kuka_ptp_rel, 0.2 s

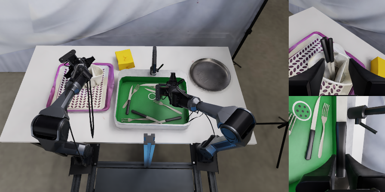R joints 49 86 -44 -61 33 2, 329 -143 153, 71 1 -70, 70 -2 71, 16. L joints -13 86 -61 53 36 -83, 414 330 240, 71 36 -60, 56 -81 17, 42. Camera -170 3 974, 47 -1 -88, -2 -100 0

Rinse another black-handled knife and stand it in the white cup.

R: PTP_REL {A1 2.78, A2 2.40, A3 -2.70, A4 0.51, A5 2.10, A6 1.38}
R: GRIP(0.0)
L: PTP_REL {A1 -1.38, A2 -0.98, A3 -0.91, A4 -8.08, A5 1.95, A6 9.50}
L: GRIP(42.0)
